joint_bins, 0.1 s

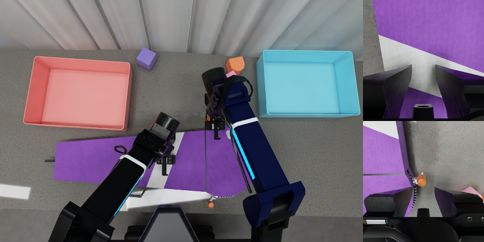R joints 15 138 121 -70 4 105, 460 -124 138, 1 0 -100, 100 1 1, 41. L joints -29 125 83 -39 12 -120, 351 6 91, 0 -25 -97, -100 0 1, 31. Camera 307 -1 897, 17 -3 -98, 1 -100 3

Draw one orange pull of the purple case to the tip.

128 128 127 129 128 128 128 128 128 128 128 128 128 97
